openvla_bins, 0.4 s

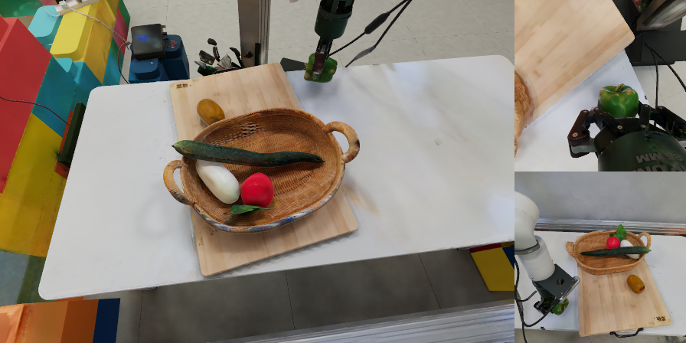R 181 -303 704, -1 46 89, 32 -84 44, 69. Camera 555, 1 -45 -89

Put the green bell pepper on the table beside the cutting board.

132 137 147 128 128 128 84
